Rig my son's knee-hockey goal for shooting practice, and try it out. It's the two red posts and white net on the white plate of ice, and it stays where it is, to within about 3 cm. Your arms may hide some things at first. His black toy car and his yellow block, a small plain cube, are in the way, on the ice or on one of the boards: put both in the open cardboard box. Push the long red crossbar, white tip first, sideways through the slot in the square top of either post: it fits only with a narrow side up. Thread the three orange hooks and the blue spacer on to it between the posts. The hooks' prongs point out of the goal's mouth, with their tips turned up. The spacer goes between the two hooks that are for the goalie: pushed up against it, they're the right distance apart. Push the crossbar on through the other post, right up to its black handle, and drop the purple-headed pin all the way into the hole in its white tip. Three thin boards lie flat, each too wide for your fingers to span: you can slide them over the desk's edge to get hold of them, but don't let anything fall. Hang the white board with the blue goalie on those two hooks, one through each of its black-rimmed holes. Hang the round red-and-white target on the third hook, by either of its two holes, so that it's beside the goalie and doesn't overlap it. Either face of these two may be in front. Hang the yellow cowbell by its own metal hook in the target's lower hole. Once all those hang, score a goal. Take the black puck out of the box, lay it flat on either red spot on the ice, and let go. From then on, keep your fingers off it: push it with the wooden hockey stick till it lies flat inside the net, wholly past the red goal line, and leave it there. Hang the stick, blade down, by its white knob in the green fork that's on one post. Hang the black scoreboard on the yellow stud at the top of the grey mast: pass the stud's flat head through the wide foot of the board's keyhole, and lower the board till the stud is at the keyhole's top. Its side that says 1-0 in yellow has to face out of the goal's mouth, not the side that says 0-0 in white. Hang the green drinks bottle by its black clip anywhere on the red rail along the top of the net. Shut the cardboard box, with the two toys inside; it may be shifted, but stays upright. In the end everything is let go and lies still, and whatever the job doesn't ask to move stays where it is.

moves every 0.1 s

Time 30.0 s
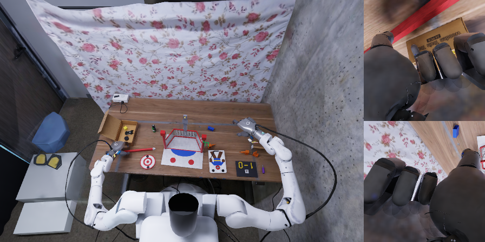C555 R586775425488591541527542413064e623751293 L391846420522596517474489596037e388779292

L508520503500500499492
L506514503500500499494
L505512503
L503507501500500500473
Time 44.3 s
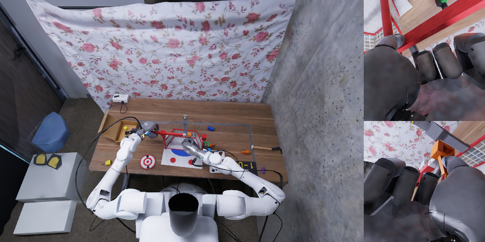C555 R508796418502526597599512495004e614767315 L453796429527595514494487599009e386776309

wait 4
R497500501501499500498
R493499501502498499498
R494499501
R494499501
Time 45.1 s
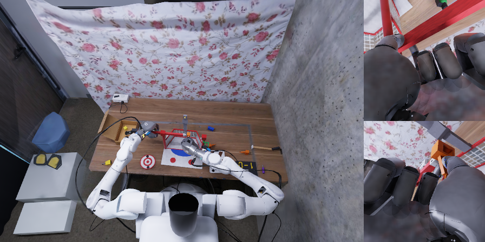C555 R506796418501524597599511497004e613768316 L453796429527595514494487599009e386776309

R493500501
R494500501
R494499501
R494499501
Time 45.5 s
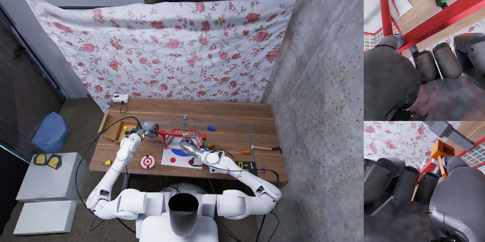C555 R504796418500524597599511497004e611770317 L453796429527595514494487599009e386776309

R494500501
R497499501
hold
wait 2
R492500501
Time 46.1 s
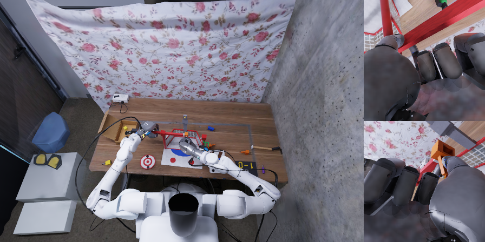C555 R502796418501524597599511497004e610772318 L453796429527595514494487599009e386776309

R485500501
R479499501
R477499502
R476498503
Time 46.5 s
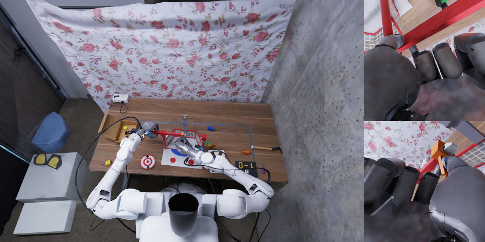C555 R495797419501524597599511496004e604777322 L453796429527595514494487599009e386776309

R475498503
R480498502
R484499501
R492499501
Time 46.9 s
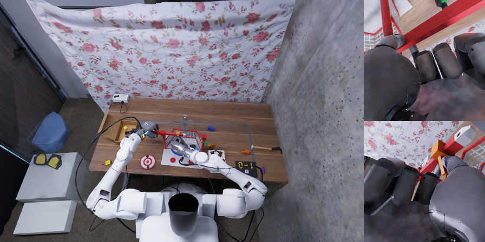C555 R488797420500524597599511497004e598780326 L453796429527595514494487599009e386776309

R497499500
hold
hold
R500500500500500500520
R500500500500500500520
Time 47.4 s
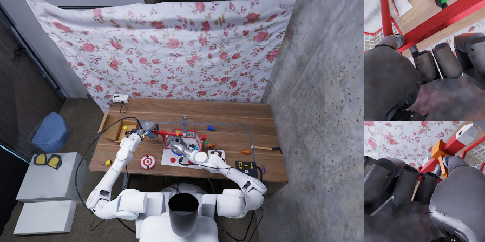C555 R488796420500524597599511497012e598781327 L453796429527595514494487599009e386776309

R500500500500500500511
hold
hold
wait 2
R500493495
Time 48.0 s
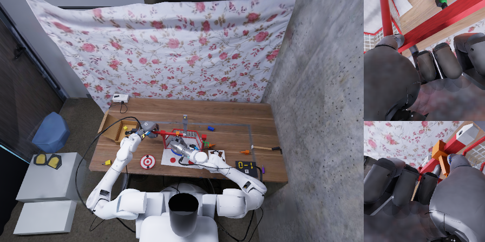C555 R488796420501524597599511497019e598781327 L453796429527595514494487599009e386776309

R500485489
R504474490497501502500
R509467495495503503500
R523460517489508508500
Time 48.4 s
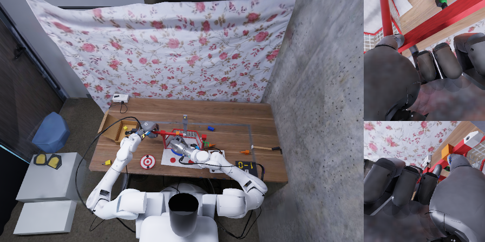C555 R490788416502533594599515493019e598779329 L453796429527595514494487599009e386776309

R532458534483511512500
R546464547481515513500
R550471547479516514500
R554487543478516515505
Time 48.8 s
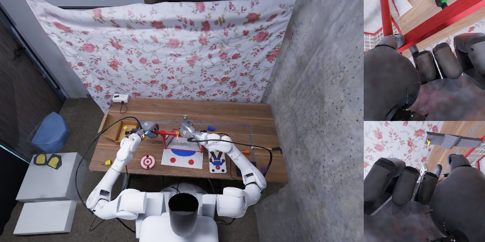C555 R504778428508558581592526472019e597775336 L453796429527595514494487599009e386776309

R556497541477516515505
R558514535476516514500
R559522532476516514500
R556534524476515514500
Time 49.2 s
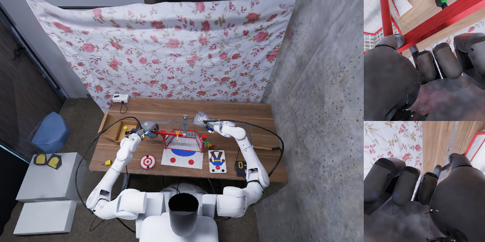C555 R527783441505586551575530441023e601770338 L453796429527595514494487599009e386776309

R554541519477515513500
R549550511478514512505
R545555504478513512505
R539560497479512512500
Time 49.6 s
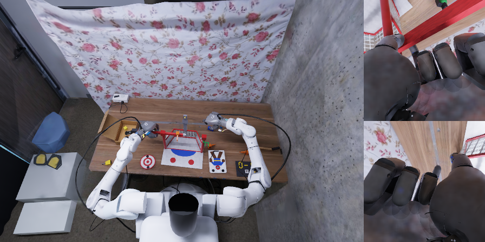C555 R545801445495597523557522421026e602769337 L453796429527595514494487599009e386776309

R535562493481511511500
R530565487482510510500
R527565484482510510500
R520558482485508508500
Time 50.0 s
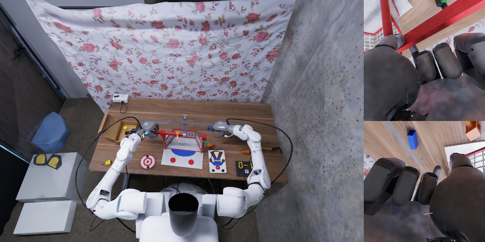C555 R556825441482598501543509410026e601771336 L453796429527595514494487599009e386776309

R514550483488506507500
R508534487492504505500
R505523491494503503500
R501510496498501502500
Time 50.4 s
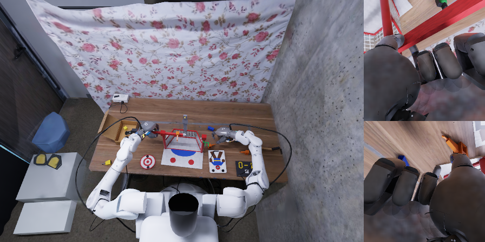C555 R559837436476597492538502407026e600773335 L453796429527595514494487599009e386776309

R500504498
hold
hold
hold
R499506499
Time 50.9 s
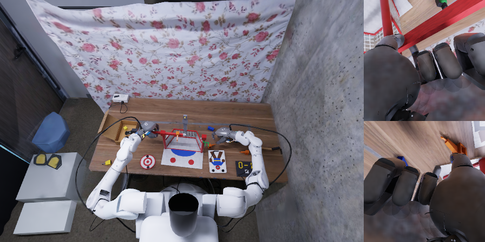C555 R559838436475597492538502407026e600773335 L453796429527595514494487599009e386776309

R498512498500501500500
R496522496
R495529495499502499500
R495528495
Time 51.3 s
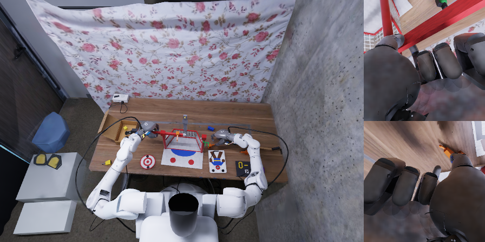C555 R558846436476597493536502407026e598775335 L453796429527595514494487599009e386776309

R494522495
R496517497499500501493
R497514498499500501493
R498507499500500500476
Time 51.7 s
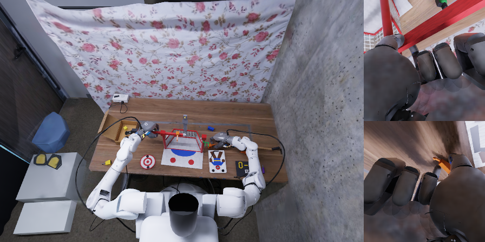C555 R557852434476597492536501407014e596776336 L453796429527595514494487599009e386776309

R498500501500500500479
hold
hold
hold
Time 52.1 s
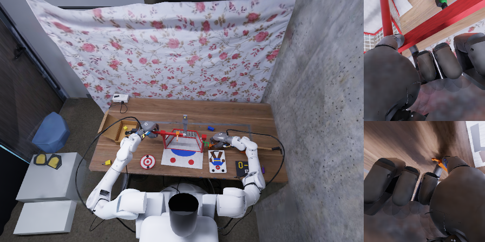C555 R557852434476597492536501407004e597777335 L453796429527595514494487599009e386776309

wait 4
R502494497500504500499
R504487495500508500499
R508491485500515500499
R512499478499520499499
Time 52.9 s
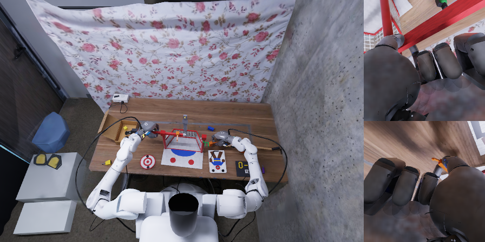C555 R558846436474597497523503403004e599780326 L453796429527595514494487599009e386776309

R511504470499522499499
R510504470499522500499
R507503470499522501499
R506504472498523501499
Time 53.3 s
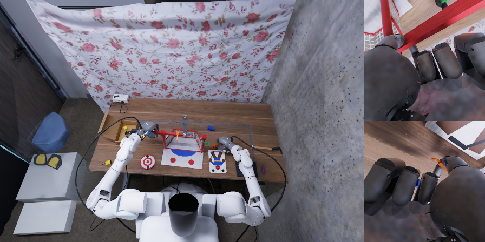C555 R564845427476597506485503401004e598787301 L453796429527595514494487599009e386776309

R504504474499523501499
R503503476499522501499
R503503476499522501499
R503502478500523501499
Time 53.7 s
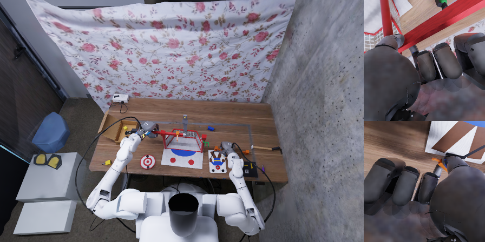C555 R569846419480597514453503412004e590793288 L453796429527595514494487599009e386776309

R499503479500522502499
R497503481499520502499
R498503484499519501499e475510493
R498502486500519501499
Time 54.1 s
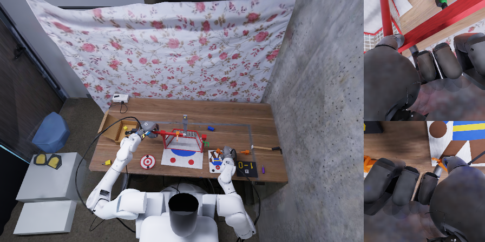C555 R571847413484597518431502428004e580798283 L453796429527595514494487599009e386776309

R497502488501518501499
R497501489501518501499
R498502489500518501499
R498503490500518502499
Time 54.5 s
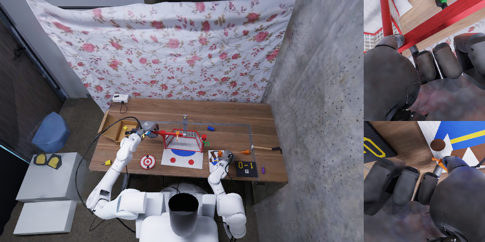C555 R572847407490597523412502452004e567801284 L453796429527595514494487599009e386776309

R498507494500512501499
R497510497500507501499
R499506498500503500499e478501496
Re483501495
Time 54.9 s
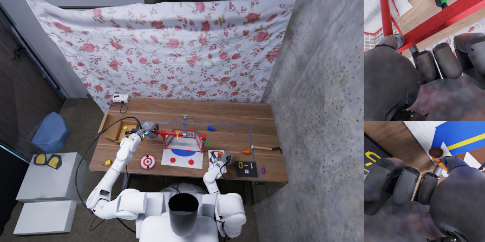C555 R571850406492597524408502460004e559803286 L453796429527595514494487599009e386776309

R501502498
R502502498
hold
hold
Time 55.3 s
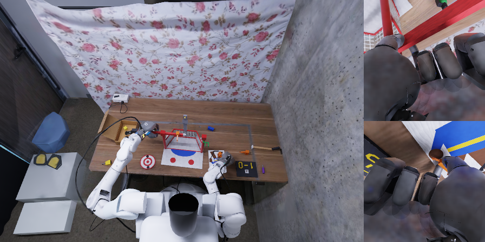C555 R571850406491597524408501460004e557803285 L453796429527595514494487599009e386776309

hold
hold
hold
hold
hold
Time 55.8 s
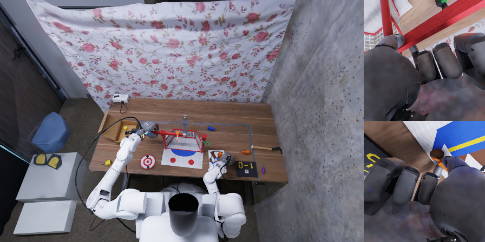C555 R571850406491597524408502460004e557803285 L453796429527595514494487599009e386776309

R500500500500500500521
R500500500500500500521
R500500500500500500511
hold
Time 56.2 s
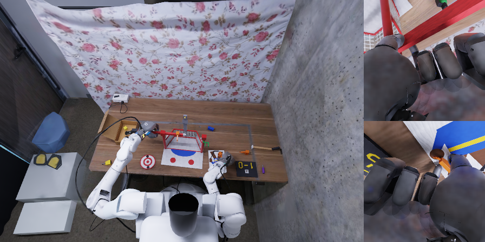C555 R571850406491597524408502460019e557803285 L453796429527595514494487599009e386776309

hold
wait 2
R500491500
R500481500
R499469502501498500500e499500500
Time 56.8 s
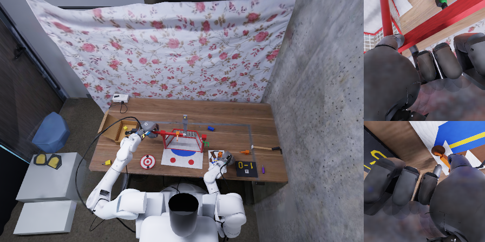C555 R571845405492597523408502460019e559802285 L453796429527595514494487599009e386776309

R499462504501495500500e503500499
R500472504501485501505
R502483504501475501505
R508488502500471498506
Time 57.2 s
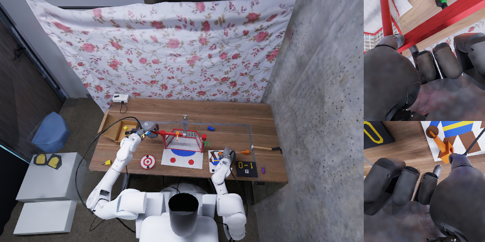C555 R569836408482596521422499437024e570800281 L453796429527595514494487599009e386776309

R510488502500470497500
R510489503501469497506
R512490504501469497505
R512493505500469497506
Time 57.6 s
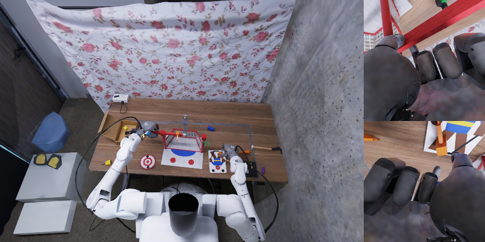C555 R568832409475596512459500409031e591791279 L453796429527595514494487599009e386776309

R513494507500468497505
R512495510501468498507
R512494512501468498505
R510496512501468498506
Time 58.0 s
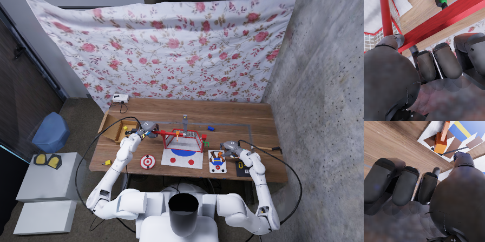C555 R568832409473596499507501400038e606780292 L453796429527595514494487599009e386776309

R509496514501468498505
R508497514501472498506
R508495517502475499500
R505493516502483500500
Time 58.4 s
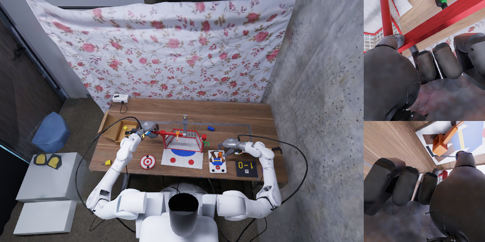C555 R570834410476596488546500411044e610772315 L453796429527595514494487599009e386776309

R504492516502491499500
R500492511501496500500
R499496506e501494507
R500498503e503495502
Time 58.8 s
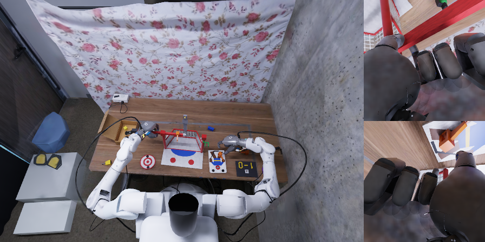C555 R570832413477596487551501414044e609770323 L453796429527595514494487599009e386776309

R503499501
R502499501
R501498502
R501499501
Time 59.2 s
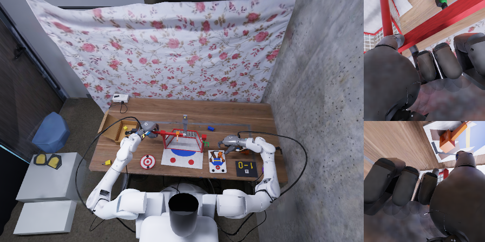C555 R570832414477596488551501414044e610769323 L453796429527595514494487599009e386776309

hold
hold
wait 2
R499506500500502500500
R499512500501504500500
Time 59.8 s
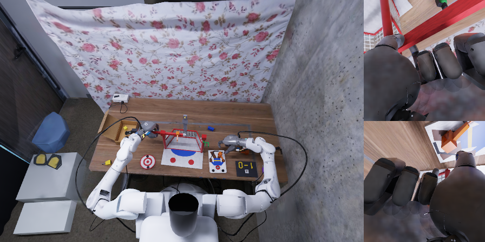C555 R571833414477597489549502413044e610770322 L453796429527595514494487599009e386776309

R498522497500506500500
R496529495499507500500
R494527493499505500496
R494521494
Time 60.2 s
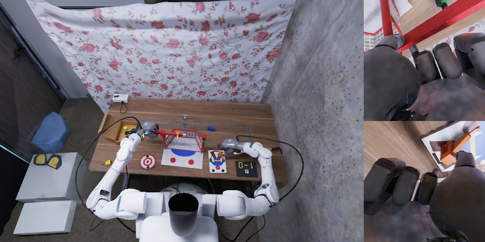C555 R570841414477597491543501410044e609774317 L453796429527595514494487599009e386776309

R495515496500501501495
R496513497
R497508497499500501461
R498504499499500500462
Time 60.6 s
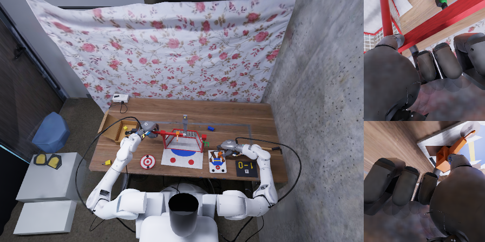C555 R569845413476597491542502409021e607775317 L453796429527595514494487599009e386776309

R499502500500500500482
R499502499500500500482
R500502499499500500482
R500502498
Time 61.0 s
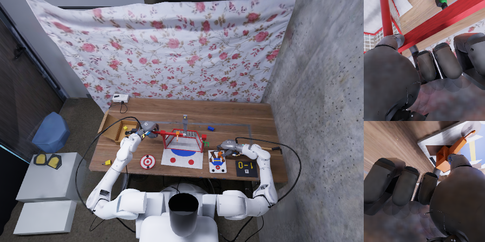C555 R568845413476597491542502409021e607775317 L453796429527595514494487599009e386776309

R500502499
R500502499
R500502499
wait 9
R500493499
R500484499
R499466500
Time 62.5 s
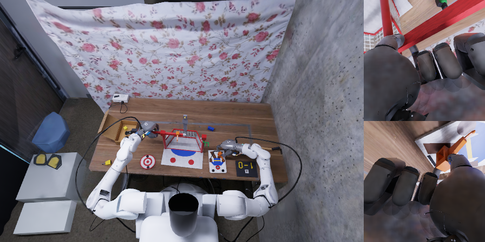C555 R568844412476597489542500409021e608775316 L453796429527595514494487599009e386776309

R499452502
R495441503502503500490
R491436503501505499490
R487434500501504499490
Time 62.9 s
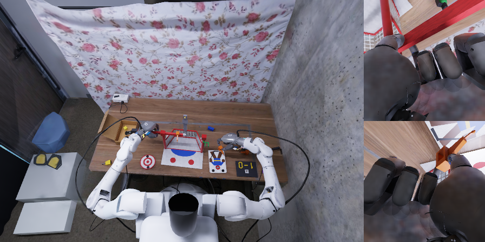C555 R565819414475596491537500407021e613769311 L453796429527595514494487599009e386776309

R486434500501504499490
R485434502501505500490
R482433503501506500490
R478433504501507499490e510477504
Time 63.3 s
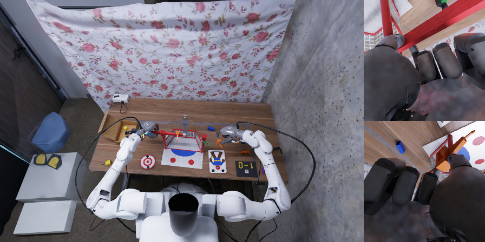C555 R559795415475596491528499404021e617763310 L453796429527595514494487599009e386776309

R475432504502507499490e509475510
R469436506502509499490
R463439507502511499490
R451459508502512499490
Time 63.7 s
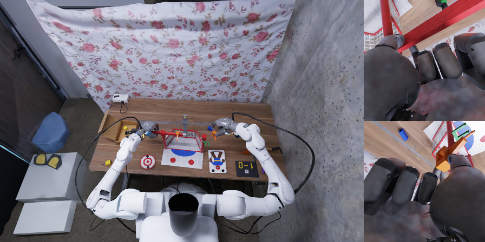C555 R547774417474596494511497401021e619755317 L453796429527595514494487599009e386776309

R443476509502513499490
R439502507501512499490
R438517507502510499490
R444530503501506500490
